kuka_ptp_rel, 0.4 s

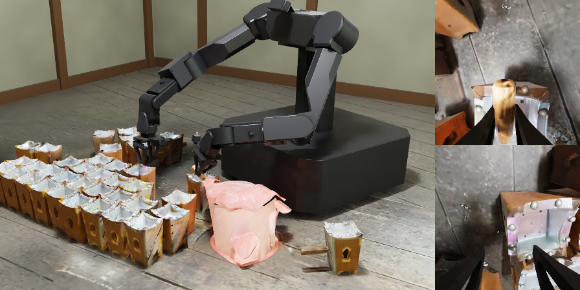R joints -58 20 75 -40 23 62 -1, 548 -236 168, 12 4 -99, 93 34 13, 56. L joints 31 -7 -49 65 8 -44 -48, 426 -42 151, 18 -39 -90, -98 -7 -17, 22. Camera 1383 1485 916, -53 -78 -34, -83 56 0

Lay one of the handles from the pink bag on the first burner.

R: PTP_REL {A1 0.05, A2 0.02, A3 0.07, A4 0.07, A5 0.07, A6 -0.14, A7 -0.09}
R: GRIP(56.4)
L: GRIP(0.0)
